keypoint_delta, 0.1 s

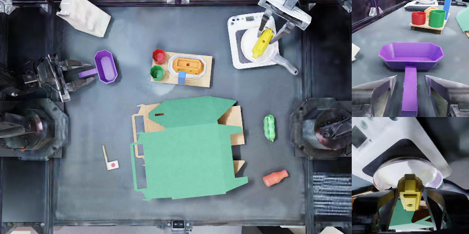R 275 771 283, -28 81 -51, 86 -2 -52, 35. L -293 833 187, 90 33 29, 30 0 -95, 39. Camera 852, -1 100 4, 100 1 0

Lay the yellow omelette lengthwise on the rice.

R500481502506502501490504510 L500500500501500496499500504
